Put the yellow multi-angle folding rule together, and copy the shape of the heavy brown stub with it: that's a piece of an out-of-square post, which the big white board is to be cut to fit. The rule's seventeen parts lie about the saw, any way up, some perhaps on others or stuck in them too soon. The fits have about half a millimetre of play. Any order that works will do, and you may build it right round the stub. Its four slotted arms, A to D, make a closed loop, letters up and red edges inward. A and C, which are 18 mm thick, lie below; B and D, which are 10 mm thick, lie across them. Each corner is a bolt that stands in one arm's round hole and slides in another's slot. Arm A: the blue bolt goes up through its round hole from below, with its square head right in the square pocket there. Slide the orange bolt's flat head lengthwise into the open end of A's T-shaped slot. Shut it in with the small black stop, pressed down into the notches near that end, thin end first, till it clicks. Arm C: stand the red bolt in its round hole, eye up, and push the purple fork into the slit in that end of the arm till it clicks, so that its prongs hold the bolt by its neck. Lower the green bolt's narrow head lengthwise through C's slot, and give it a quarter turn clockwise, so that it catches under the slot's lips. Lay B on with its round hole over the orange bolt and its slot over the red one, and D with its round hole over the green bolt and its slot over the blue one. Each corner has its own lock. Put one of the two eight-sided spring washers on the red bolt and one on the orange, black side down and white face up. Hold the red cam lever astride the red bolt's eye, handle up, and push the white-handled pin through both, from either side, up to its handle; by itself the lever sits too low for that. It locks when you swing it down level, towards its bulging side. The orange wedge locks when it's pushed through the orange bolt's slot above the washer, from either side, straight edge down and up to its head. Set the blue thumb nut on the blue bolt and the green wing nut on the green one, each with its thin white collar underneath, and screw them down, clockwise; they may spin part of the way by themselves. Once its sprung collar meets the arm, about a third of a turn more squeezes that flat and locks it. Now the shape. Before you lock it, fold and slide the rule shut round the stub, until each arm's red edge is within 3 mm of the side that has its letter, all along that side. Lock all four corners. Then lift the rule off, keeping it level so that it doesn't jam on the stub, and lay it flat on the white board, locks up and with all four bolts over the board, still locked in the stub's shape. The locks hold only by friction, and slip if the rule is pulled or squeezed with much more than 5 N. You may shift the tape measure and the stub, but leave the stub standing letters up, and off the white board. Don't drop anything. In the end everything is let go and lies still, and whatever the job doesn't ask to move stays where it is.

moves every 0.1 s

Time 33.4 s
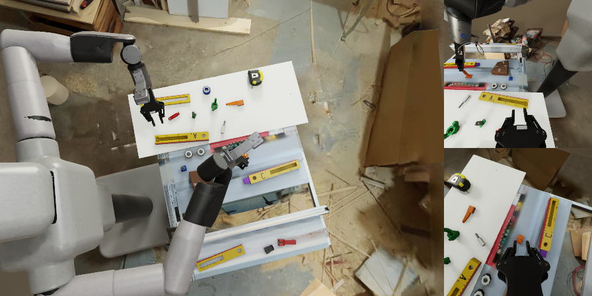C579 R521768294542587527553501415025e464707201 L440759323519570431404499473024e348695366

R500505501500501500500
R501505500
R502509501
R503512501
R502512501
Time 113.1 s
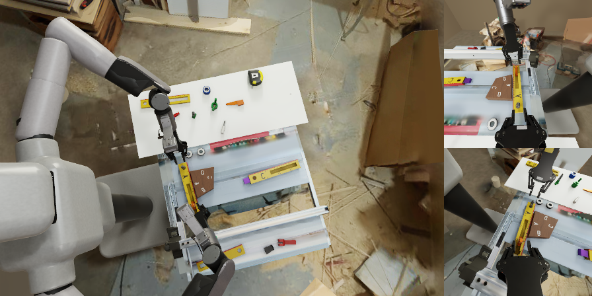C579 R472769245467577555584497554032e451691146 L460771288517571432403498475024e384689370

R509485500498519501500 L502467501
R511485502498520501500 L502465497
R519485506498524501500 L502477497
R524485510498527501500e493505493 L502491499
R529487515498529501500e500508500
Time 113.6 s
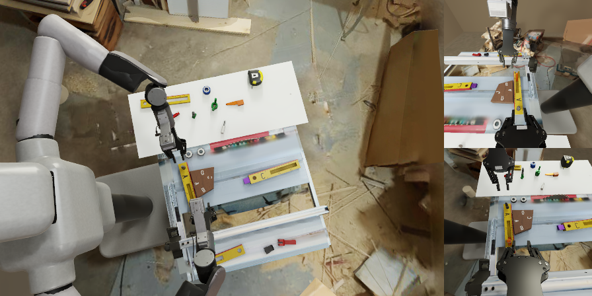C579 R484761248495579561600500508032e447690141 L460759288517571432403499475024e380687370

R530491519498530502500
R532496522497529502500
R533499525497528502500 L499500500
R533503527497529503500
R533506528497529503500
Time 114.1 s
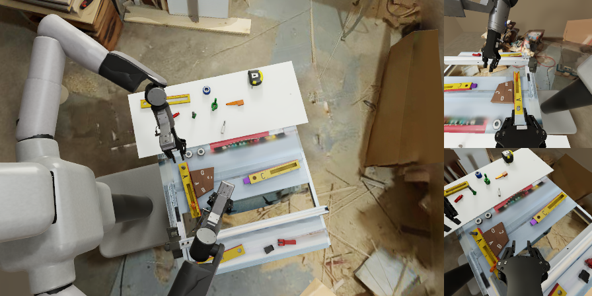C579 R503760258525582551588503452032e454696151 L460759288517571432403499475024e380687370

R530510527497528503500e522526543 L500500500
R528513526497528503500e519525547
R523518524497529503500
R521520522497529502500
R514524517497529503500
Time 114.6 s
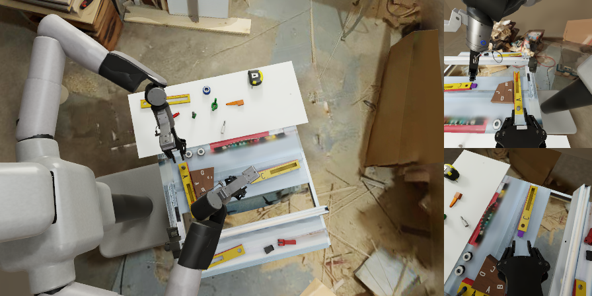C579 R519767267545586526549501413032e463706173 L460759288517571432403499475024e380687370

R509526513497529503500
R504524510498516502500
R500522508499503502500
R501513501
R499506500
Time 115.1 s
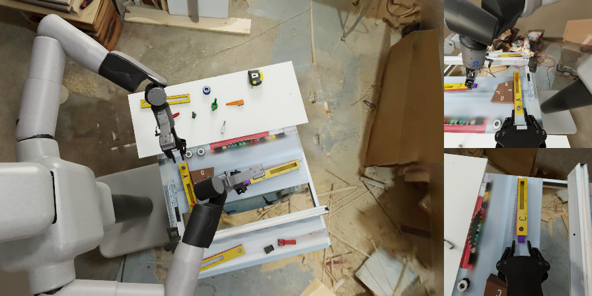C579 R522776270547587515530500405032e464711185 L460759288517571432403499475024e380687370

R498501501
R498501501
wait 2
R501505500499500499500
R504509499
R504511500
R503510500
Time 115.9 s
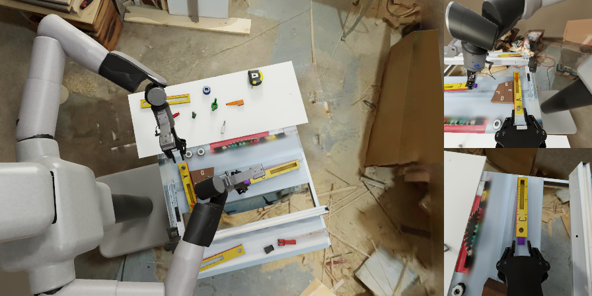C579 R523779270547587514530499405032e464711186 L460759288517571432403499475024e380687370

R502509501
R502508501e502495504
R501506500e502493503
R503502500
R503503501
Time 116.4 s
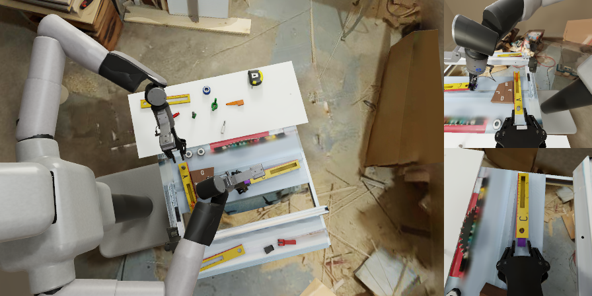C579 R523782270547587514530499405032e464711187 L460759288517571432403499475024e380687370

R503505501
R502503500
hold
hold
hold
hold
